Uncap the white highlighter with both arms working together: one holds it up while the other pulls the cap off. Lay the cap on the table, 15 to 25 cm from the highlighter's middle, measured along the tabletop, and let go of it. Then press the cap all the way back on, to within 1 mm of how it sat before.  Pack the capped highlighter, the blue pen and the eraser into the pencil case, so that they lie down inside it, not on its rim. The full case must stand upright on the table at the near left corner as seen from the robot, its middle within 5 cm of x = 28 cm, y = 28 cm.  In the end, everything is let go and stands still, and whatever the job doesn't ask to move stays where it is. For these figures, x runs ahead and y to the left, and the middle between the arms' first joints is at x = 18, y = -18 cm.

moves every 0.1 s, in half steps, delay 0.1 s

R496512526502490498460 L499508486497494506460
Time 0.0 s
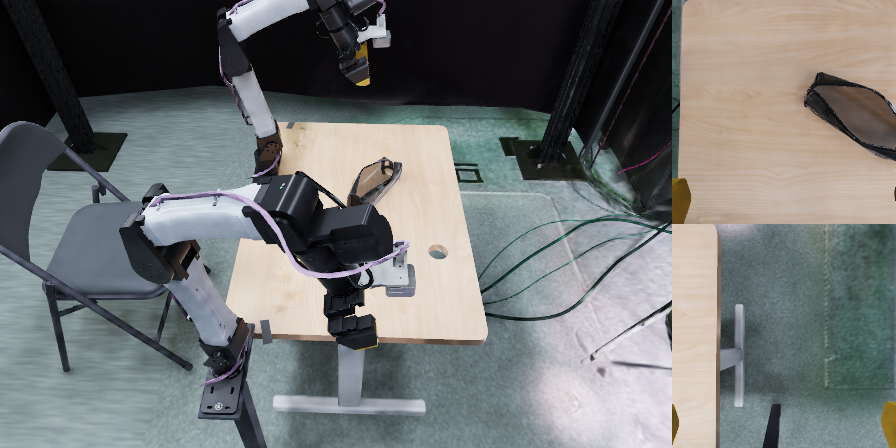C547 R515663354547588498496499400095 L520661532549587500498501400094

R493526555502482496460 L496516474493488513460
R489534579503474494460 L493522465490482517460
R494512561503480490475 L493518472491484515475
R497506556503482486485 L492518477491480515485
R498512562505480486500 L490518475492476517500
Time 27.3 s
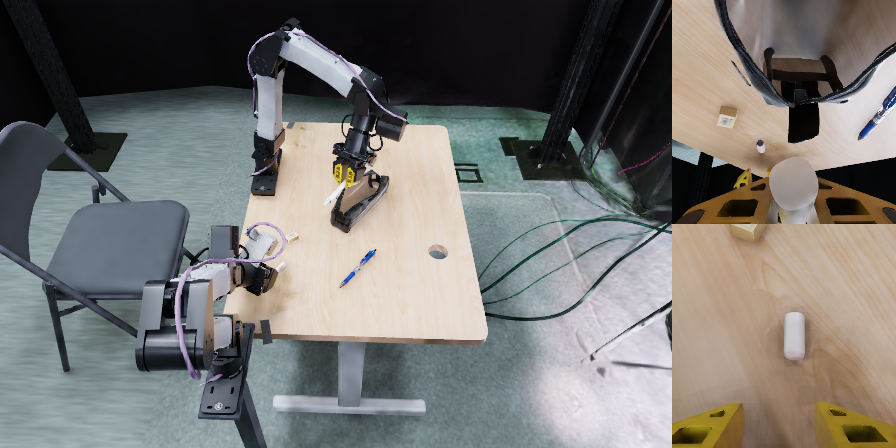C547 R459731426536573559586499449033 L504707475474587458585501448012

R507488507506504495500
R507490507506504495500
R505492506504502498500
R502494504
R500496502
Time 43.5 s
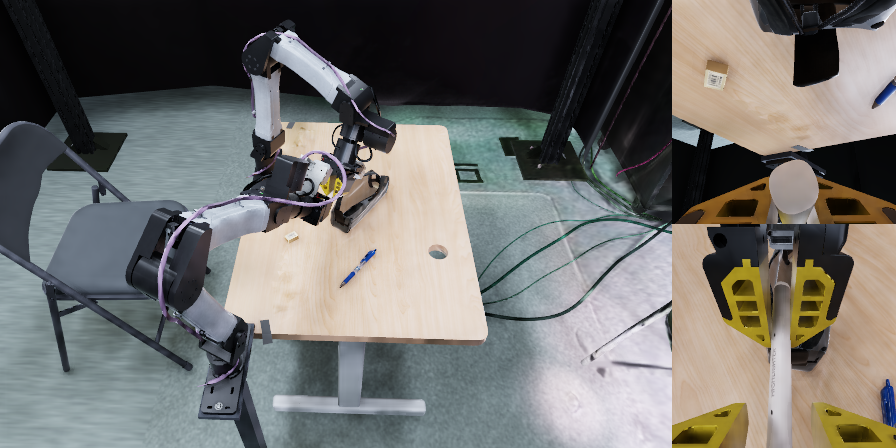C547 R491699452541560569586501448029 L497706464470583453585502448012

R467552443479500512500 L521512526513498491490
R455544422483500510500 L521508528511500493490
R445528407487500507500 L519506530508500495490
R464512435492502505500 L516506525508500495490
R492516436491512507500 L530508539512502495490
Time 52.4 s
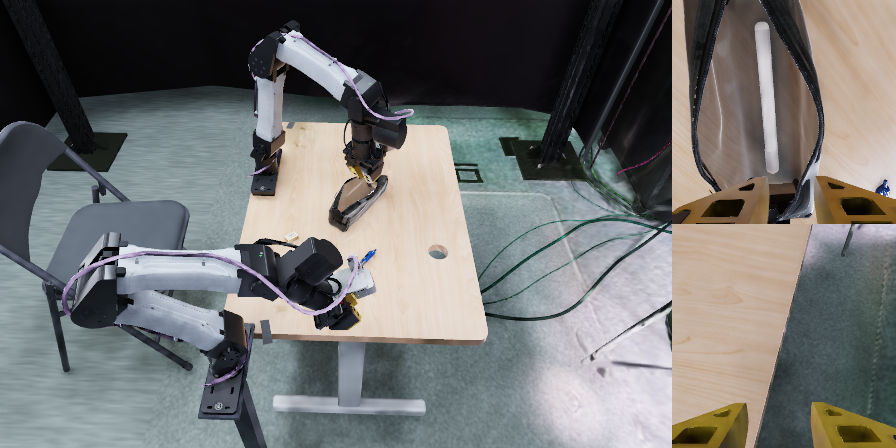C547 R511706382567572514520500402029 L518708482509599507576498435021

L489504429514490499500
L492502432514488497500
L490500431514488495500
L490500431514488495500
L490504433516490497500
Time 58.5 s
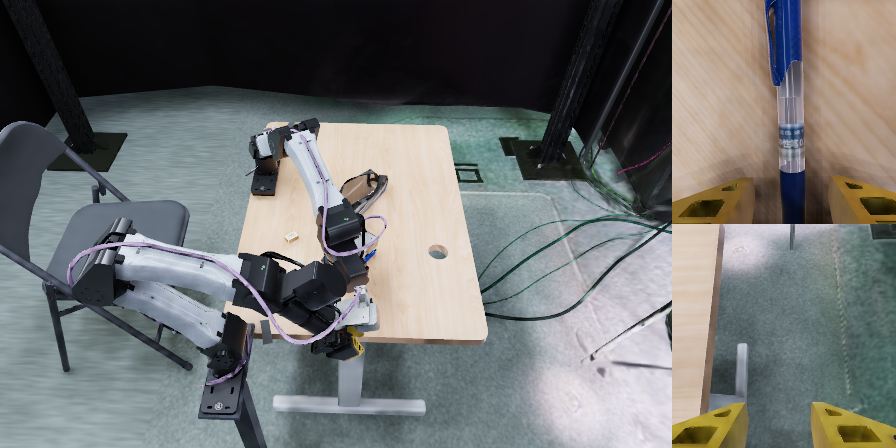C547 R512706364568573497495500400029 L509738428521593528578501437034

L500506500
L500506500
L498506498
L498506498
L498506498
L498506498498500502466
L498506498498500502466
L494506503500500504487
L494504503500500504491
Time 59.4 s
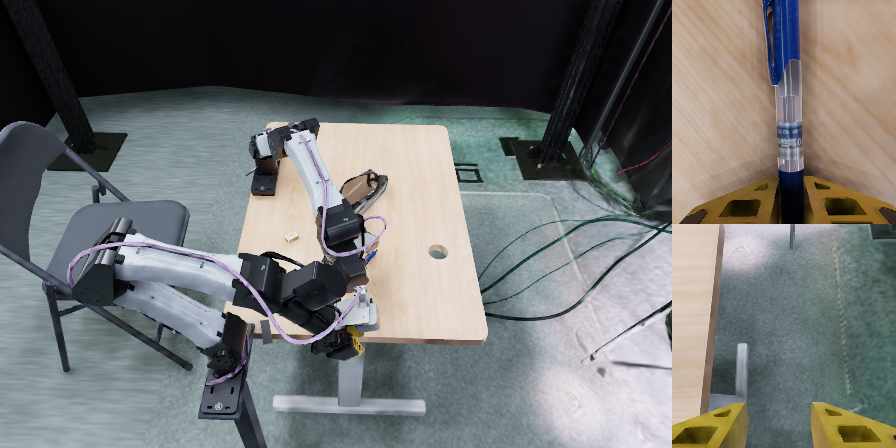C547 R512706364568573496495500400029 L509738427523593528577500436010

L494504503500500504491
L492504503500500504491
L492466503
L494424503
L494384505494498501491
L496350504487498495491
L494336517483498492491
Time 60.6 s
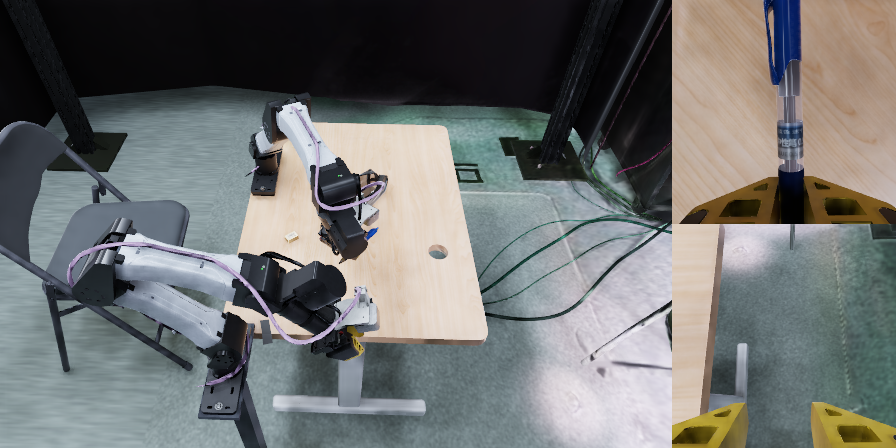C547 R512706364568573497495500400029 L508715430524595520577494436010

L503404596482498504491
L500436584487500507491
L499456576489502509491
L497462575489504509491
L497460575487504507491
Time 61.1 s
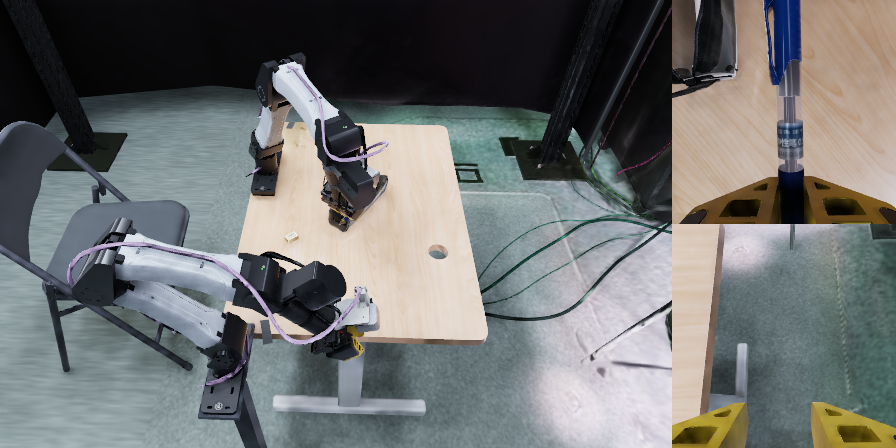C547 R512706364568573497495500400029 L508706449517597518578498438010

L497454577484504505491
L499454572484504505491
L498458566486504505491
L498462546488504501491
L497472536490504499491
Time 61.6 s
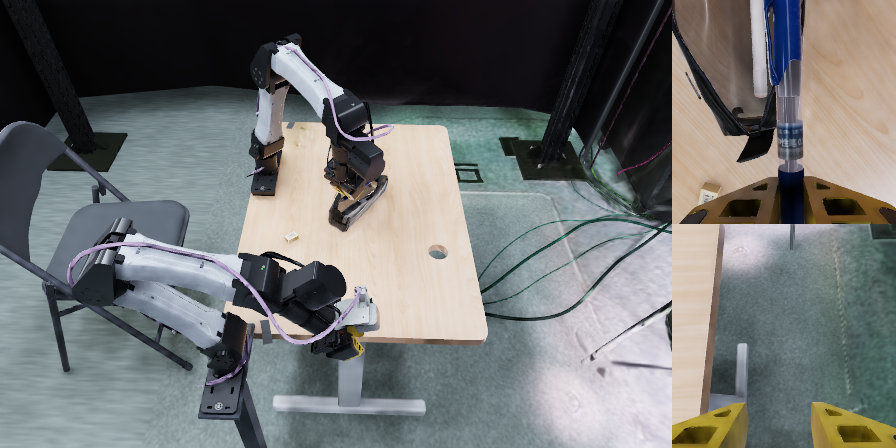C547 R512706364568573497495500400029 L508705465509598516578503438010

L497476528490504499491
L499478528490502499491
L502476526488500497491
L502474520487500495491
L499472516487500493491
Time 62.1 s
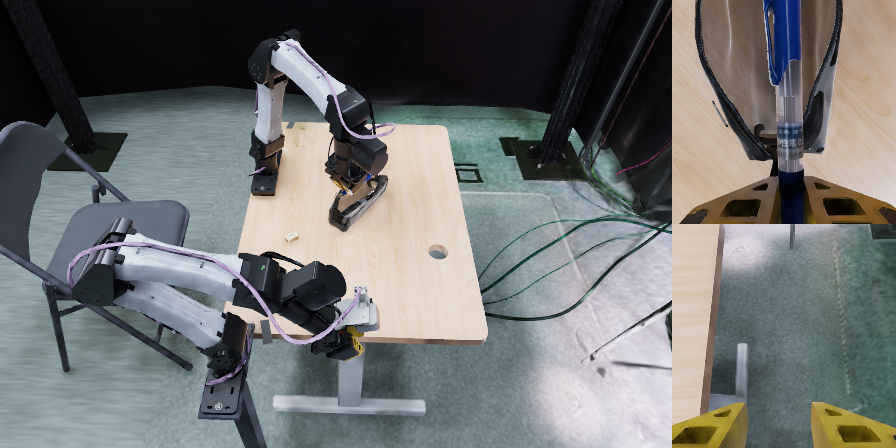C547 R512706364568573497495500400029 L507707472505599516577506437010

L501470514489500493491
L501470514489500493491
L503472516489500493491
L503470512491500493491
L503466506491500493491
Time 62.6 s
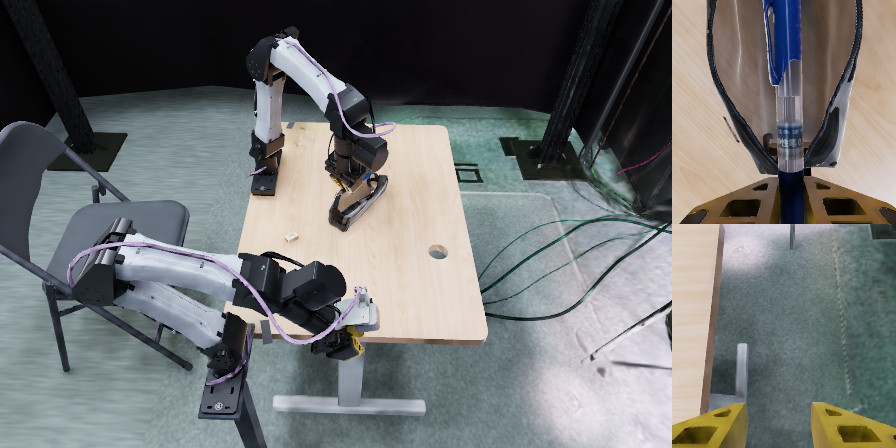C547 R512706364568573497495500400029 L507709475504599514577506436010

L504464500491500493491
L502464500491498493491
L502464500491498493491
L502464500491498493491
L502466500493498493491
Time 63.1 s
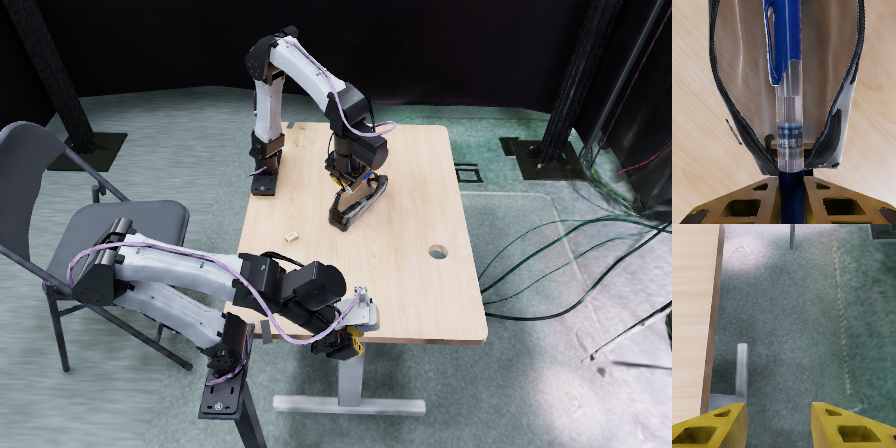C547 R512706364568573497495500400029 L507708475504599513577505436010

L502474500495498494491
L502486500
L500496502
hold
hold
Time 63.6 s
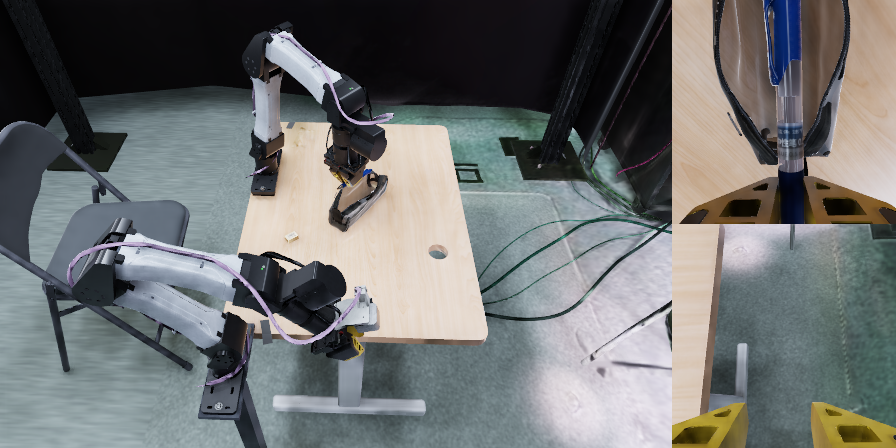C547 R512706364568573497495500400029 L507705475507599510577501436010

hold
hold
L505514506491500507491
L505528512483502514491
L505540516476504520491
L501550512472510523491
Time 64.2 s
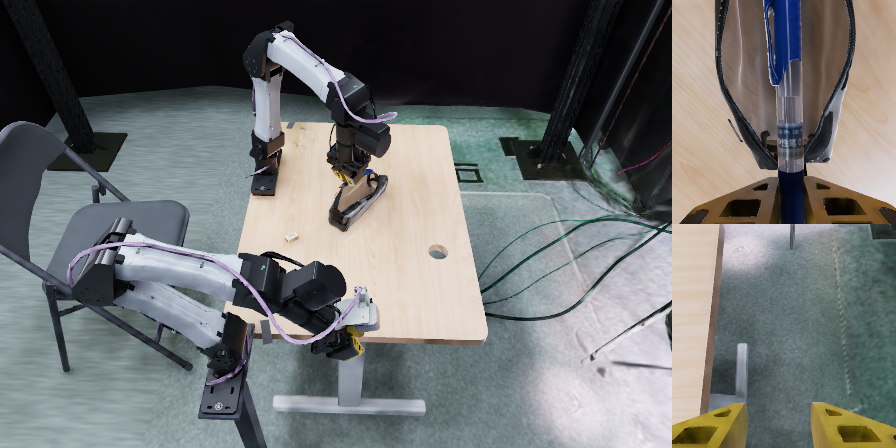C547 R512706364568573497495500400029 L508706478503600507579502438010

L505554508474512519491
L506556503479512512491
L510552501485512507491
L508542495488510505491
L508540497490508505491
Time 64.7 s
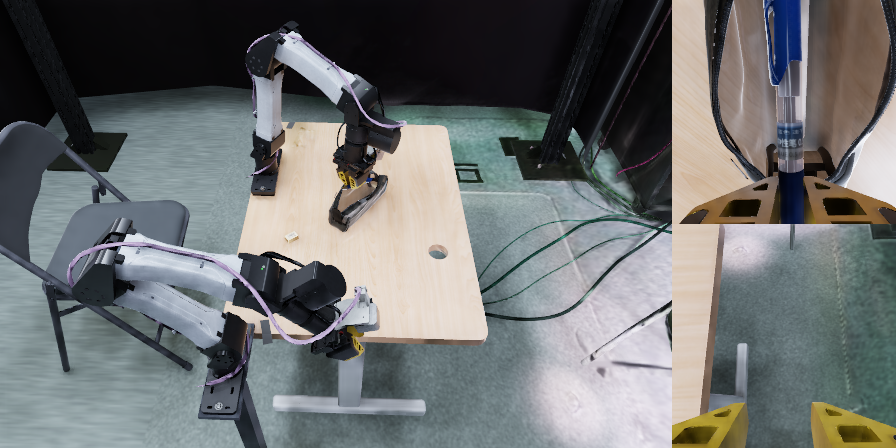C547 R512706364568573497495500400029 L510713482494600495578501437010

L506542499493506507491
L504544504495506509491
L502542504495506511491
L502540504495506509491
L500538504495506509491
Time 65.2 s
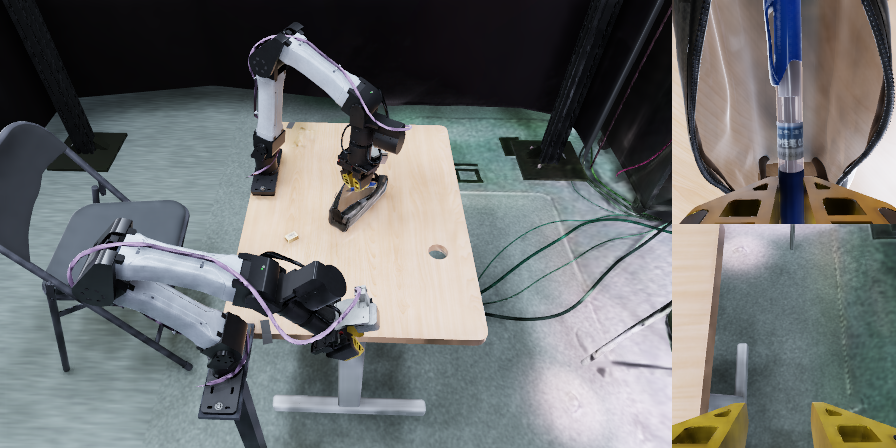C547 R512706364568573497495500400029 L512717483493599491577500437010

L498538504495506509491
L498536502495506509491
L494532501497504508491
L494528499499504506491
L492526497499504506491
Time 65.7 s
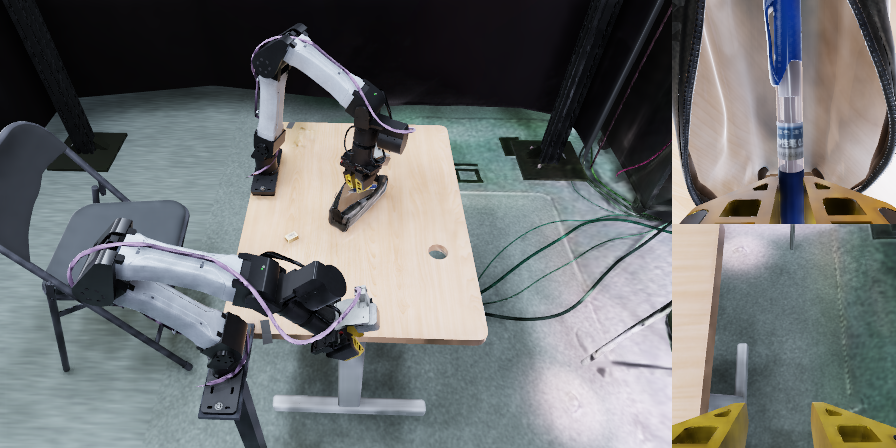C547 R512706364568573497495500400029 L514719484492599489577499436010

L492526497501504506491
L490526499501504506491
L490524499501504506491
L492520499501504506491
L496512496
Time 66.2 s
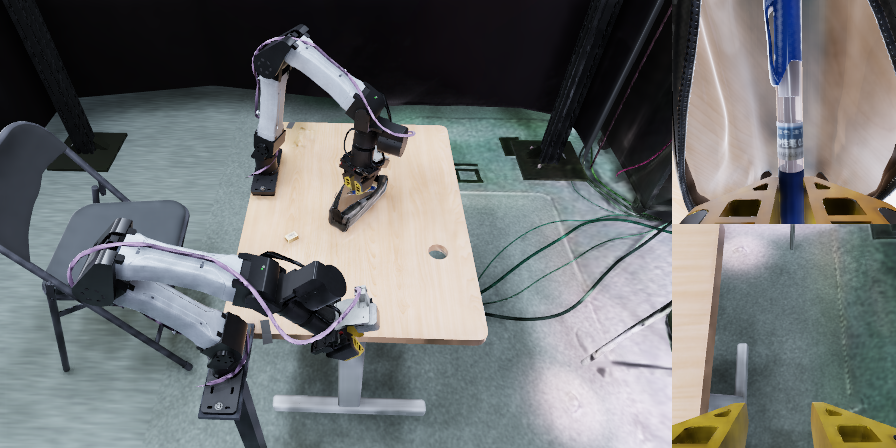C547 R512706364568573497495500400029 L513721484490599489577500436010

L500504496
hold
hold
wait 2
L498500502500500500514
L498500502500500500509
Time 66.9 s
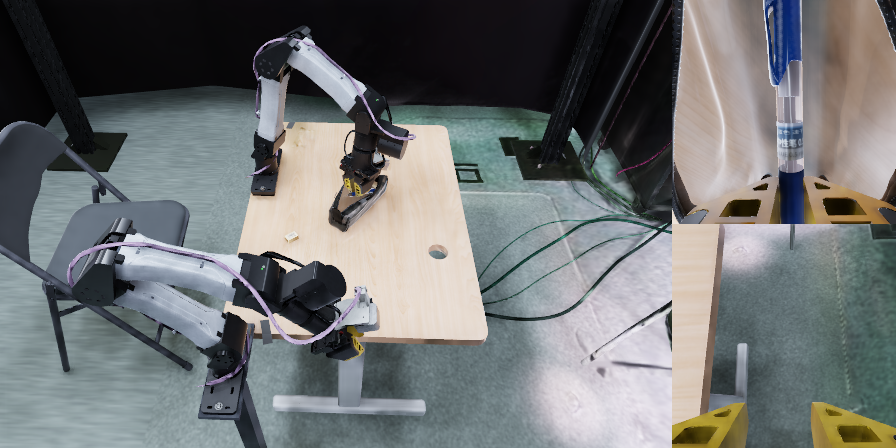C547 R512706364568573497495500400029 L513722484489599489576501435010

L500500500500500500507
hold
hold
hold
hold
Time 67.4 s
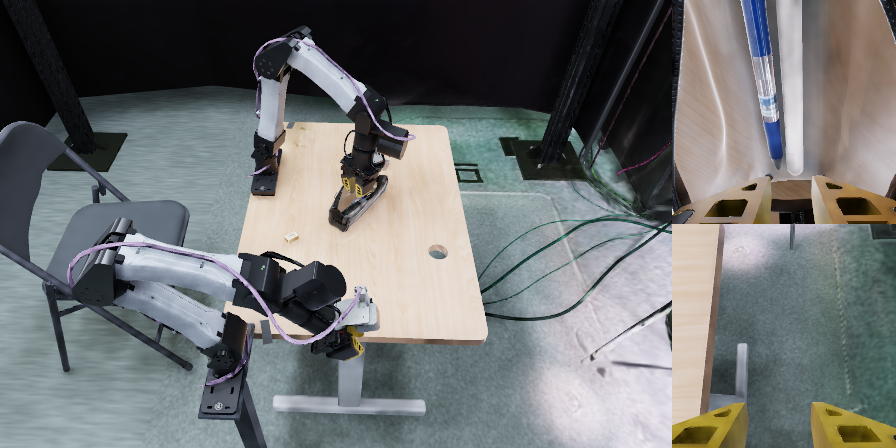C547 R512706364568573497495500400029 L513722484489599489576501435019

L502474504
L505448508
L509422509
L513406511
L490426503500516498500
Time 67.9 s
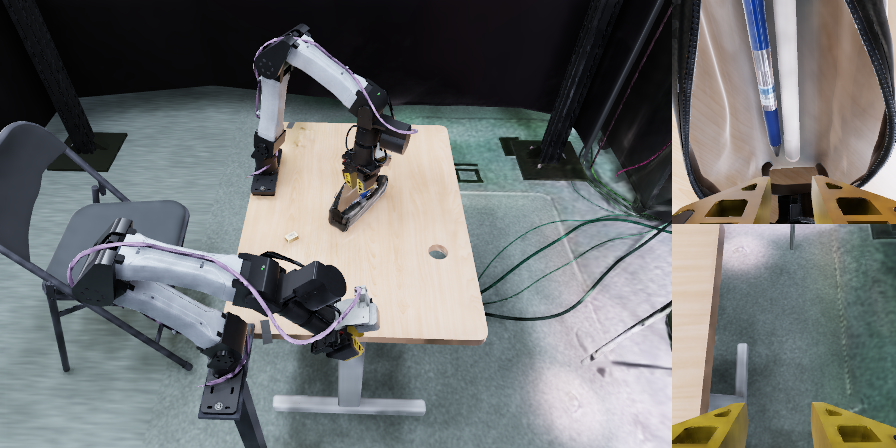C547 R512706364568573497495500400029 L514717484489599489576501434019

L467452495500532498500
L451470487502544498500
L450476479500552496500
L450482479499554494500
L452484482501554494500
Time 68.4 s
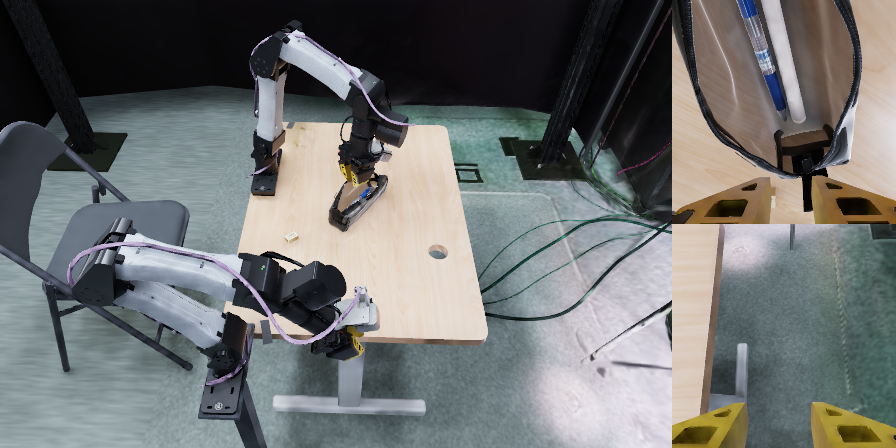C547 R512706364568573497495500400029 L510710481488599490560499420019

L454484484501554492500
L458484484501554490500
L459484486501554490500
L461484486501554490500
L460484484501554490500
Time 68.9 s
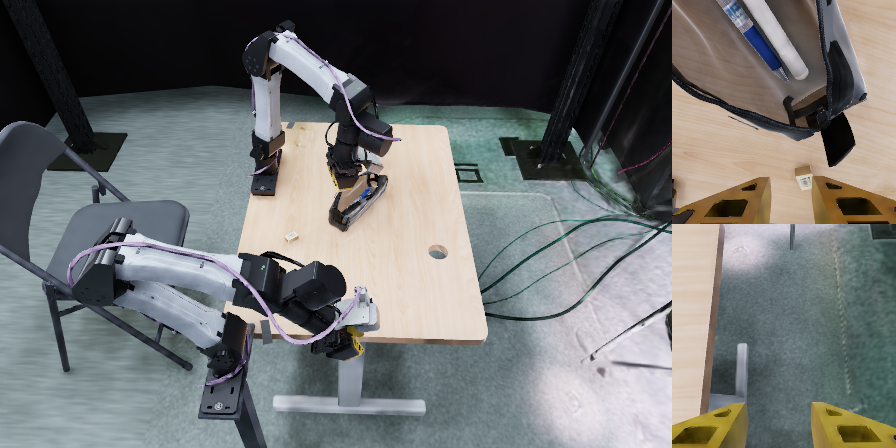C547 R512706364568573497495500400029 L501709476487599493530497405019

L460486484501554490500
L460486484501554490500
L460486484501554490500
L462486483501554490500
L462488483501554490500
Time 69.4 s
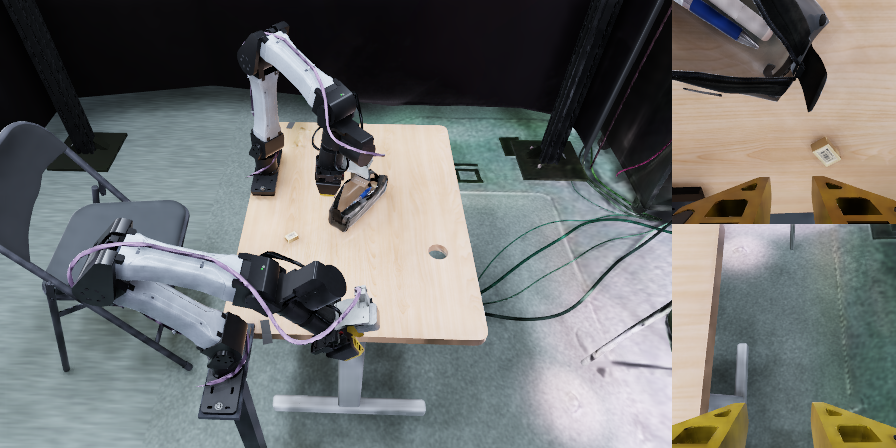C547 R512706364568573497495500400029 L493708470489599496495496400019

L462492483499554490500
L462494483499554490500
L462502483499554488500
L464508483497554488500
L464520483497554486500
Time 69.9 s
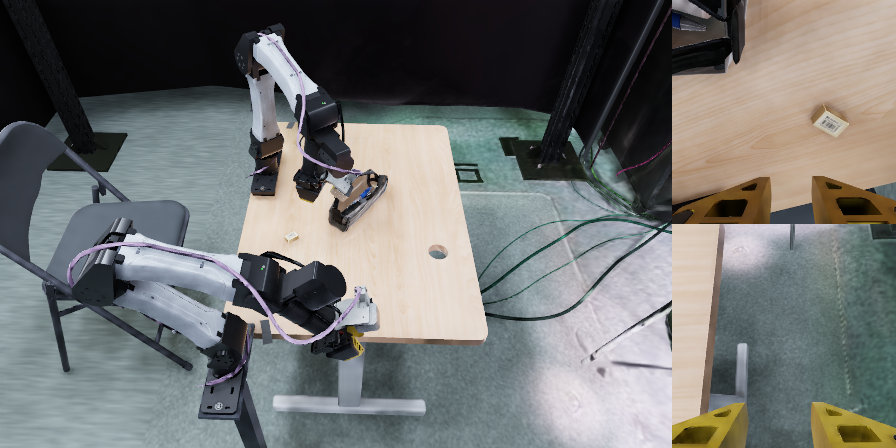C547 R512706364568573497495500400029 L484709466490600501461497408019

L466526481495554486500
L470530481493550487500
L476530482491544487500
L484526481489536487500
L494510482489526489500
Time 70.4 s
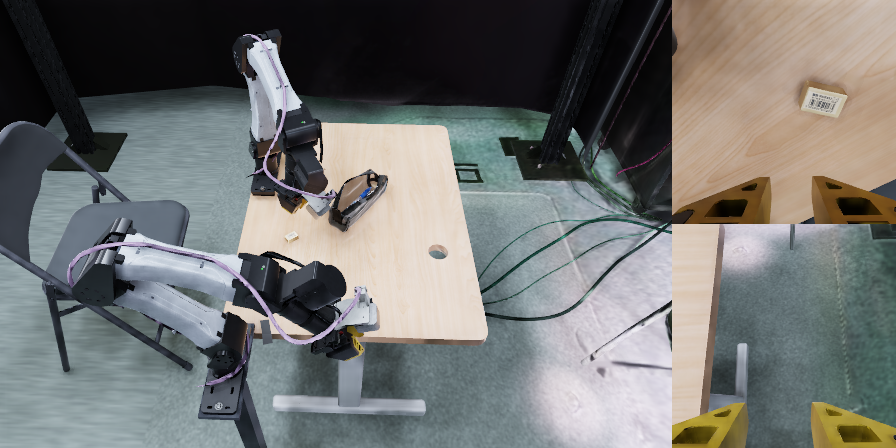C547 R512706364568573497495500400029 L475718464493600505434499425019

L498506482489520489500
L498504482491518489500
L495508486493518491500
L495506488493518493500
L497506488493516493500
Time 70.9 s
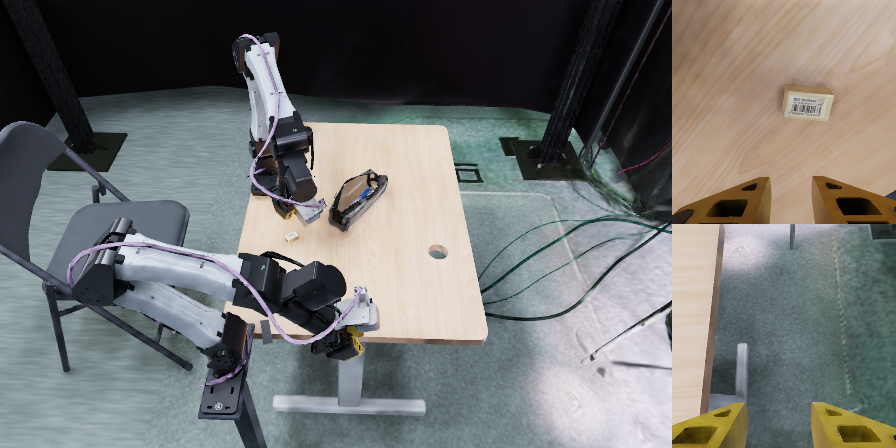C547 R512706364568573497495500400029 L472721463496600503425499434019

L497506490493514493500
L495506488493514493500
L499504490493512493500
L501500490493508493500
L505496491493504493500
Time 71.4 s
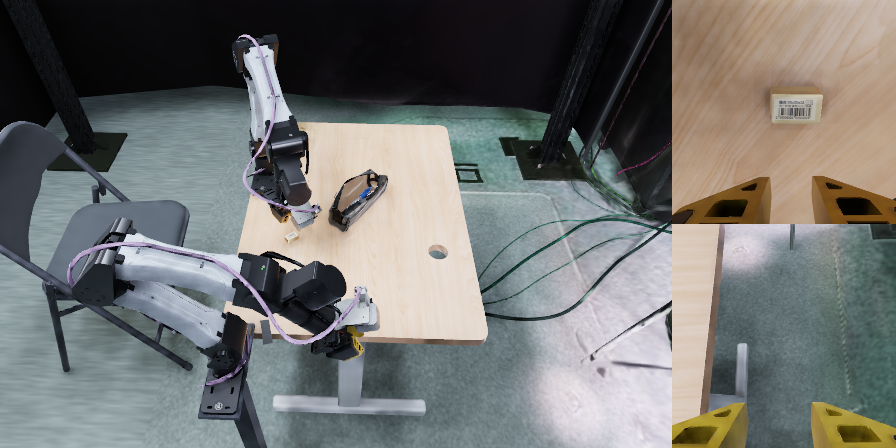C547 R512706364568573497495500400029 L470724462497600503420499440019

L505494491495504494500
L505492491495502494500
L505492493495502494500
L505492493495502494500
L503492494496502496500
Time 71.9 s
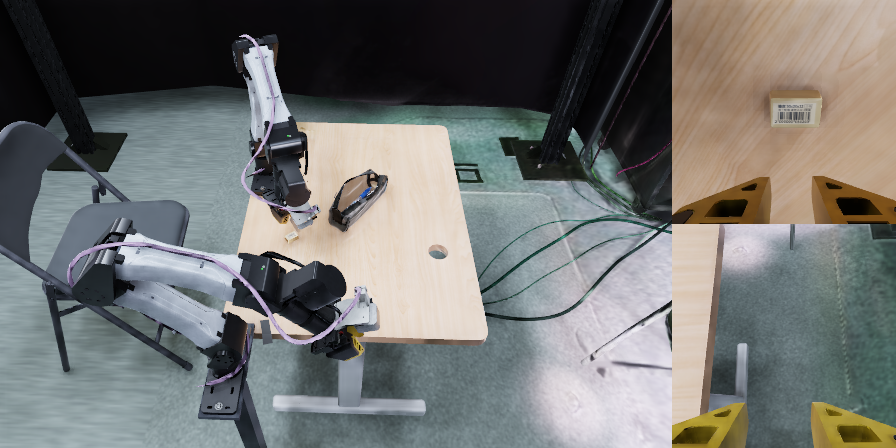C547 R512706364568573497495500400029 L471724462498600502419500441019

L504494496
L502496498
hold
hold
L501516494500502500536
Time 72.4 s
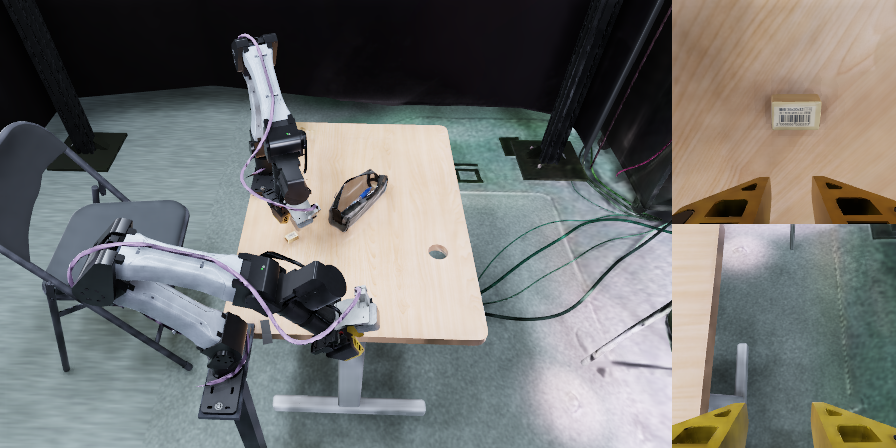C547 R512706364568573497495500400029 L471723461499600501419500442019

L503532490500504500536
L503550488500508500519
L503560490502508502500
L501552494504508502500
L501544494
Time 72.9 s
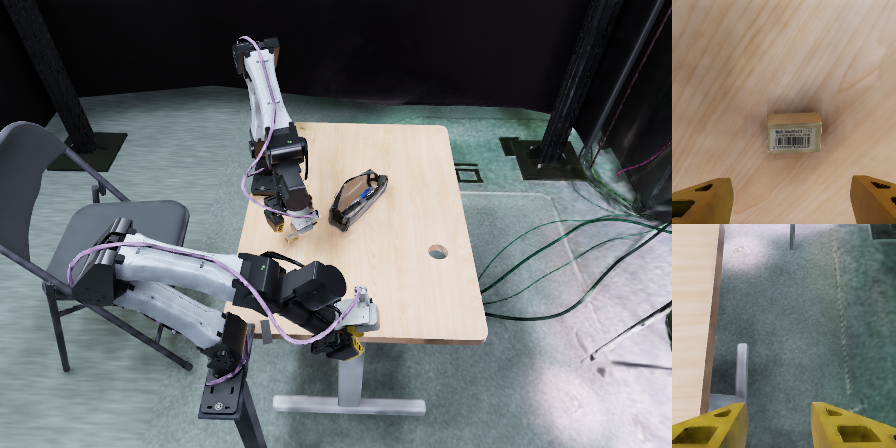C547 R512706364568573497495500400029 L471728460500600500417500445054

L500538496
L498540502
L497534506
L497532506
L497532506
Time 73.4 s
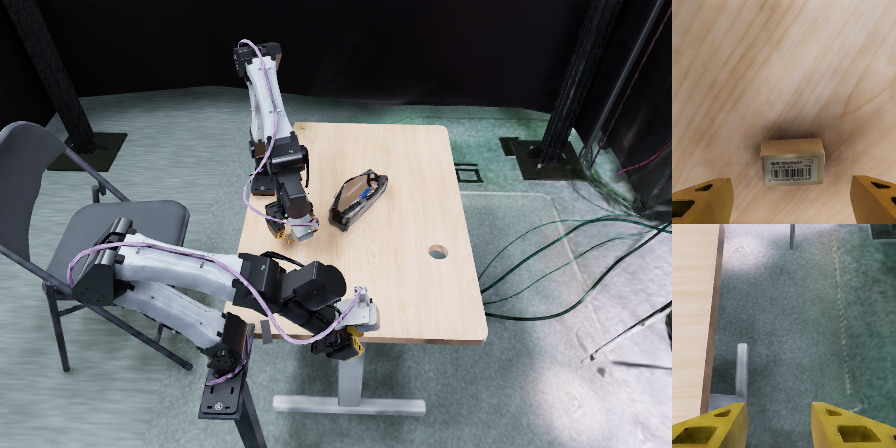C547 R512706364568573497495500400029 L472733459500600499416500446054

L497534506
L497536508506500503500
L497532508506500501500
L497526508
L497520508
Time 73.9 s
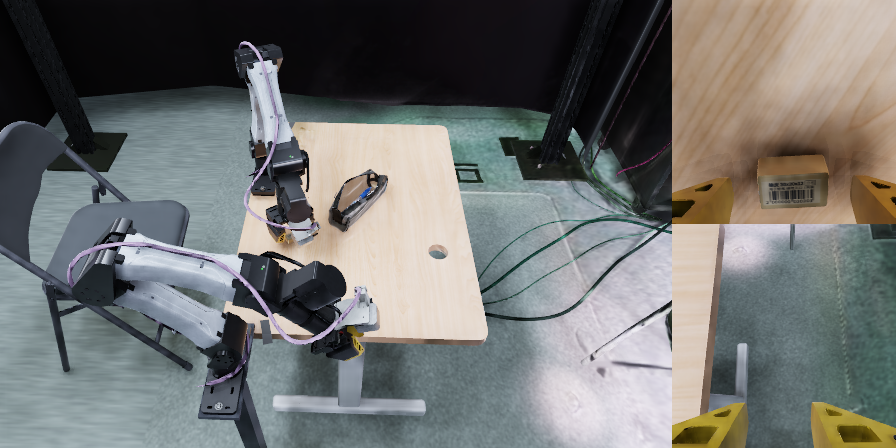C547 R512706364568573497495500400029 L472736458500600499416500446054

L495518509506500503500
L495518511506500503500
L495516509506500503500
L497508506
L498504502
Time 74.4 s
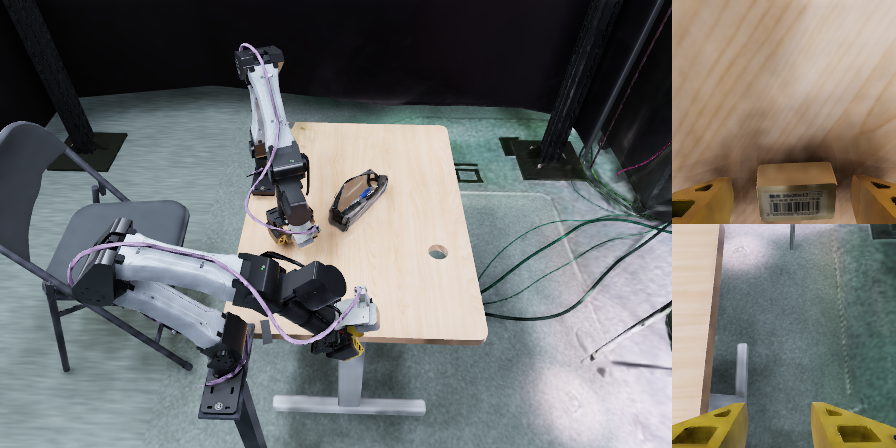C547 R512706364568573497495500400029 L472738459500600501416500446054

hold
hold
L498500500500500500460
L498500500500500500460
L498500500500500500465
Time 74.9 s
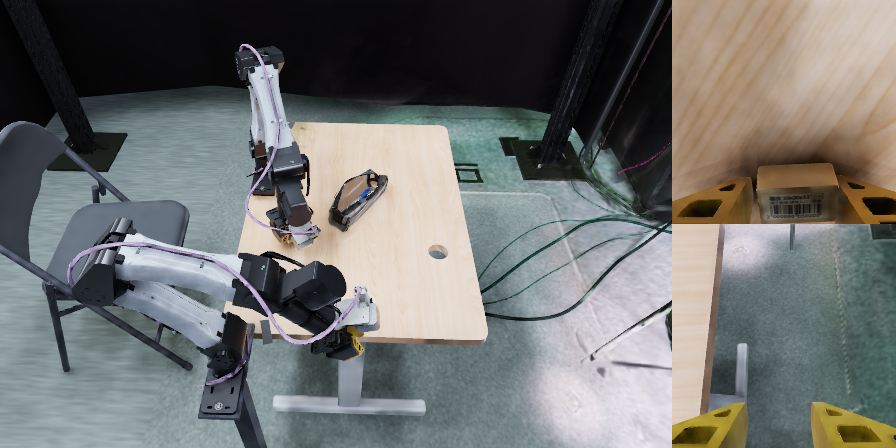C547 R512706364568573497495500400029 L472738459500600501416501446033

L498500500500500500470
L498500500500500500470
L498500500500500500470
L498460500
L498420500
L502380498
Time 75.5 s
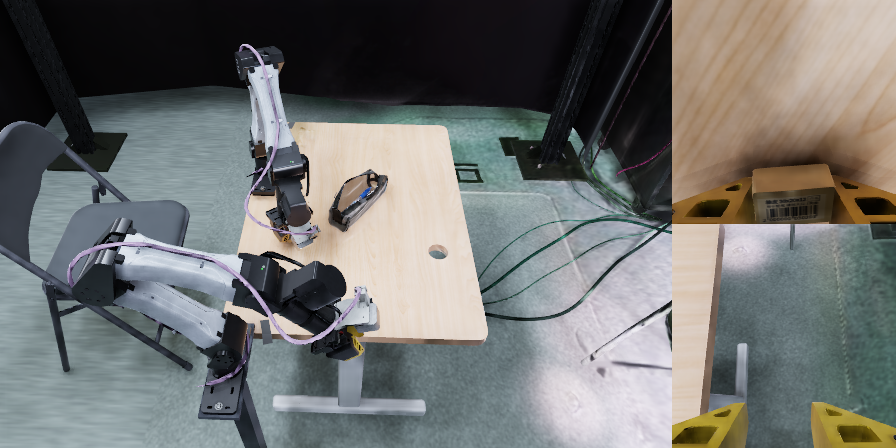C547 R512706364568573497495500400029 L471737460499600502416501446031

L509352493494498499490
L514350505496496500490
L516358525502494502490
L539384551504490502490
L563402569502486500490
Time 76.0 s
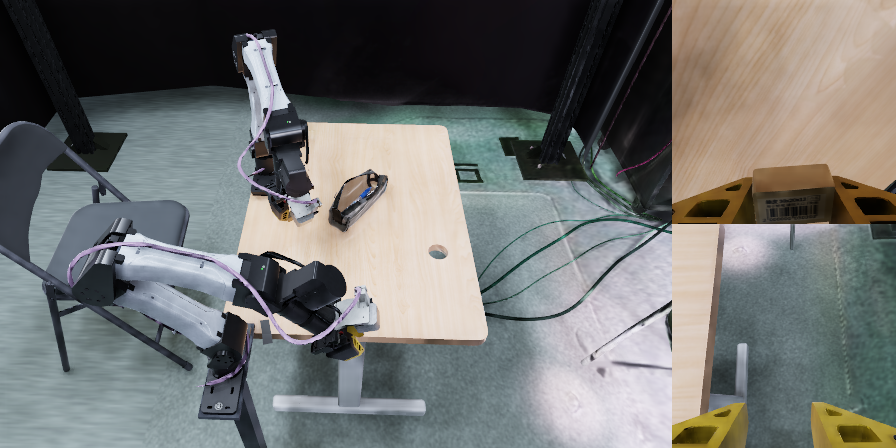C547 R512706364568573497495500400029 L473715456501600497416499446031

L575434577502484498490
L575456571498488496490
L566470558495492494490
L567478554493492493490
L569482554493492493490
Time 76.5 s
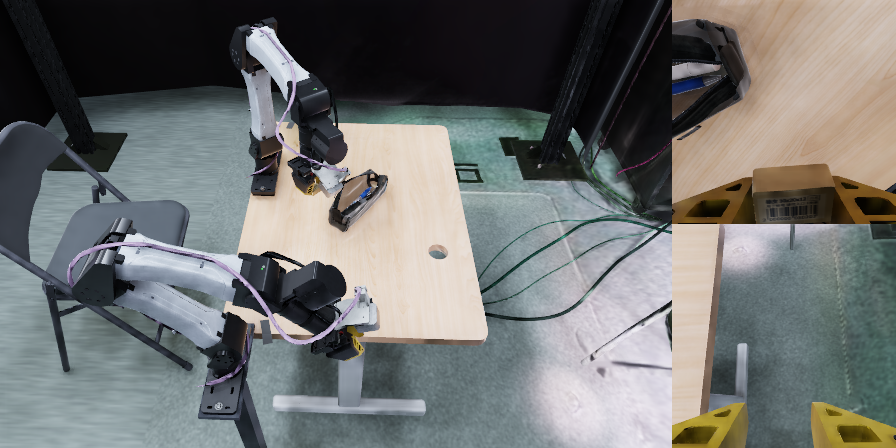C547 R512706364568573497495500400029 L488704469502600497424499435031

L569486552493492493490
L571492552493492491490
L569496548493494491490
L568498544491494491490
L551496527493498491490
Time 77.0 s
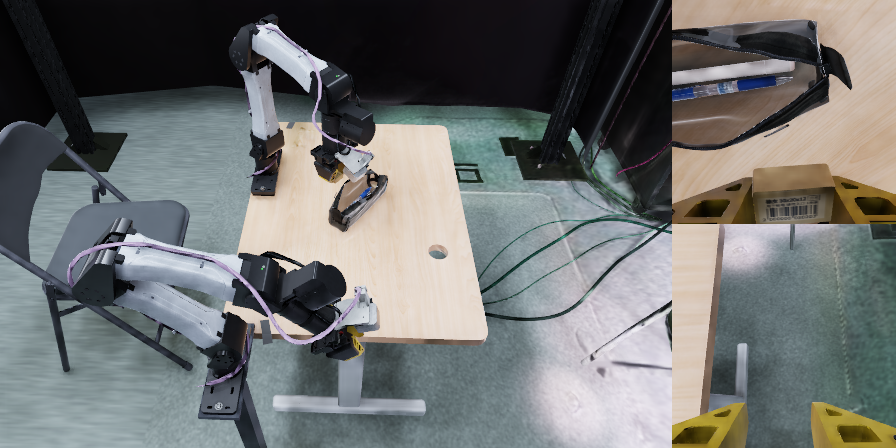C547 R512706364568573497495500400029 L500704479503600496430500429031

L544500520493498493490
L538504517493498495490
L536508519493498495490
L536508519496496496490
L529506513496498496490
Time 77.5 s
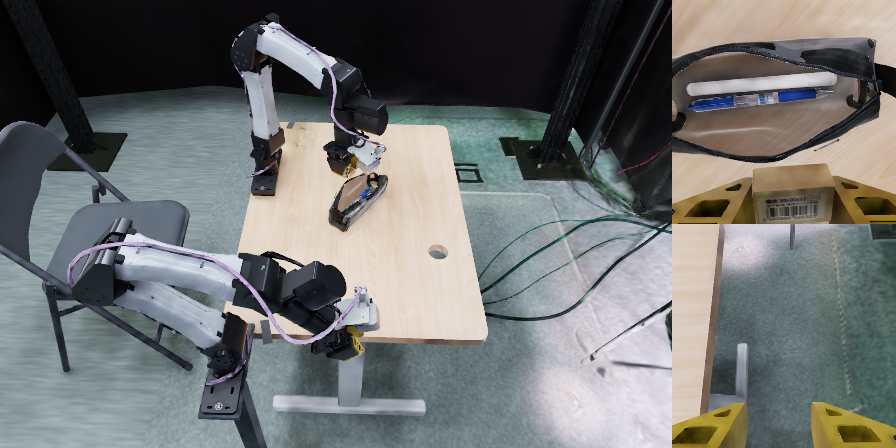C547 R512706364568573497495500400029 L509705485507600494433500426031

L527504508496498496490
L525502508495498494490
L525502508496498496490
L523502510496496496490
L523502510496496496490
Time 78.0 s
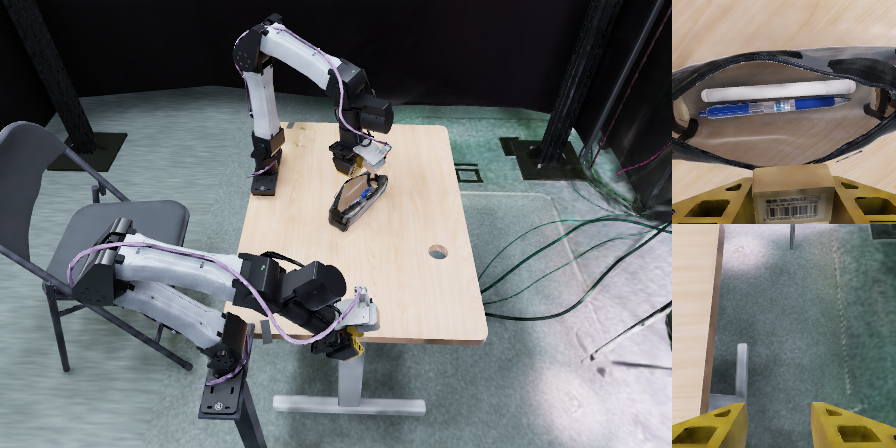C547 R512706364568573497495500400029 L512707487508599494434500425031

L517498506496498496490
L512498503
L510498501
L508498501
L508498501
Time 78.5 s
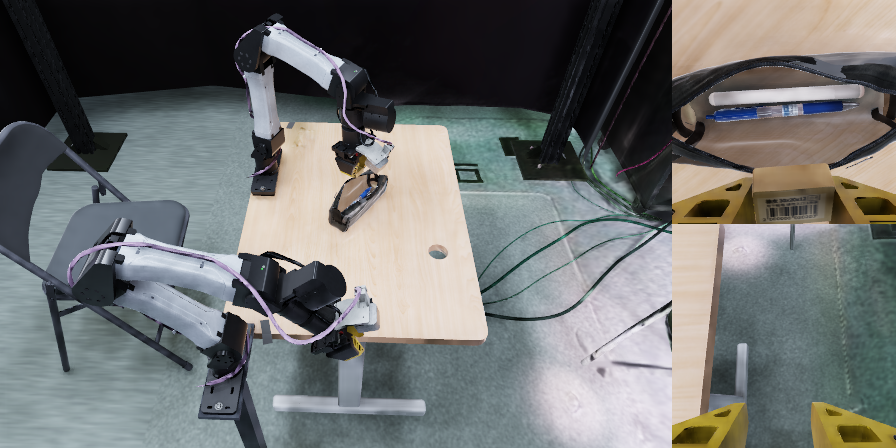C547 R512706364568573497495500400029 L514707488509599493434500425031

L508496501
L508496501
L506498501
L504498500
hold
hold
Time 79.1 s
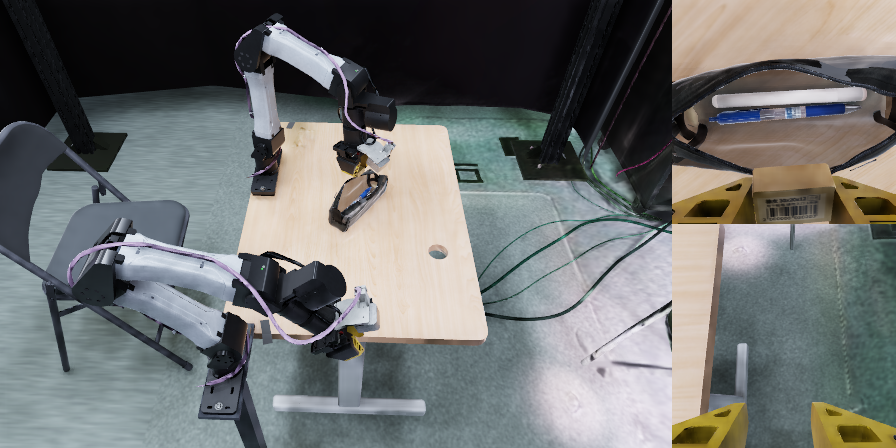C547 R512706364568573497495500400029 L514707488509599492435500424031

hold
L504516498505498506490
L507534493509496511490
L509548491514494517490
L513548491516494517490
L513546493511494507490
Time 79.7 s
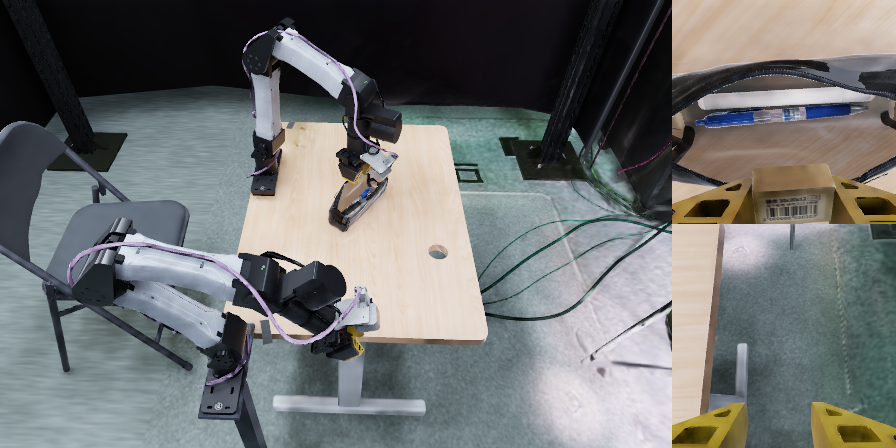C547 R512706364568573497495500400029 L515714488500600496436497424031

L509544493506496501490
L504540498504496496490
L498532500
L496532500
L500528500
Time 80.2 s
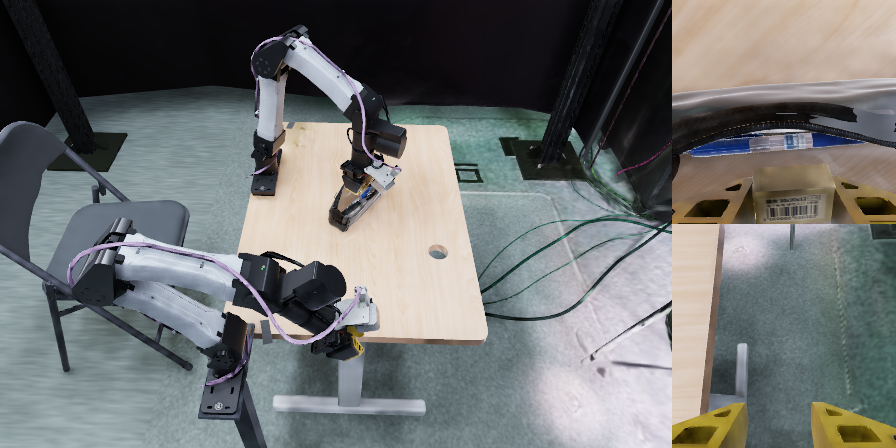C547 R512706364568573497495500400029 L516722487498600498437497423031

L498530500
L496528502
L496526502
L496524502
L496524502
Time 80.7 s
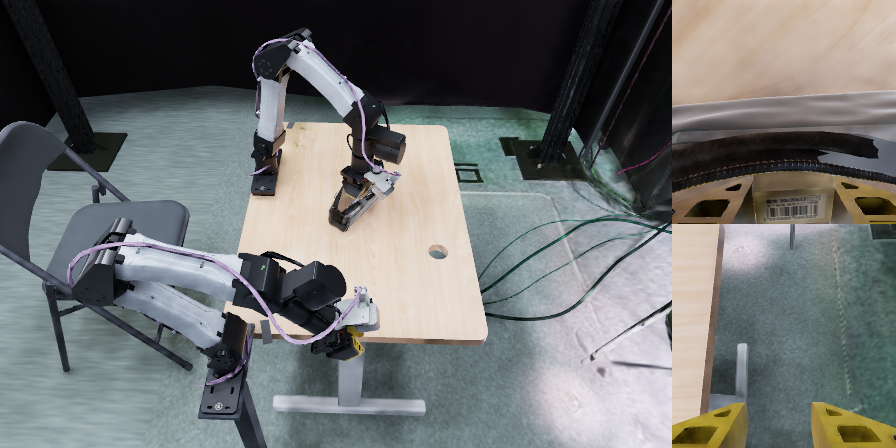C547 R512706364568573497495500400029 L517726487499600498437497423031

L494522503
L494516503506498501490
L492510503506498501490
L492508505
L492506505
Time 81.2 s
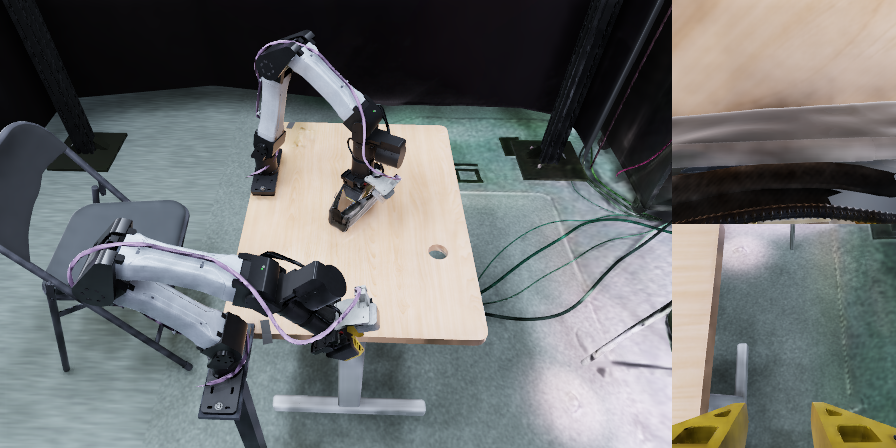C547 R512706364568573497495500400029 L517729487499600498437498422031

L492506505
L490506505
L490506505
L492504503
hold
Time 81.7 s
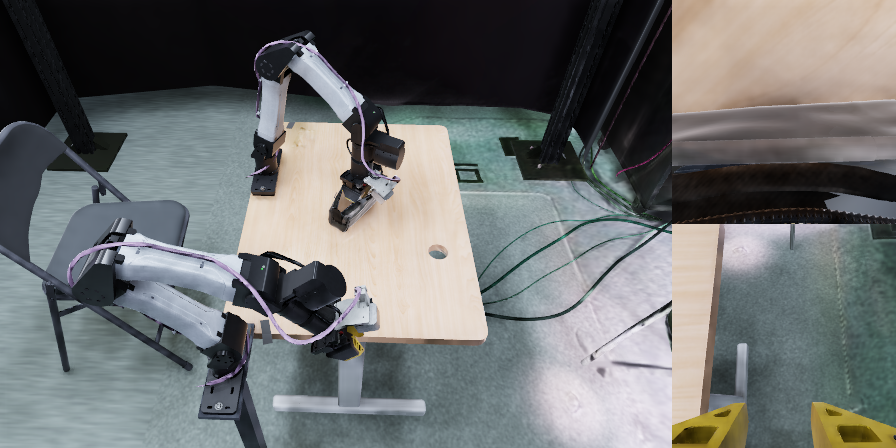C547 R512706364568573497495500400029 L516729487499600499437499422031

hold
hold
hold
L500500500500502500514
L502500500500502500508
L502500500500502500507
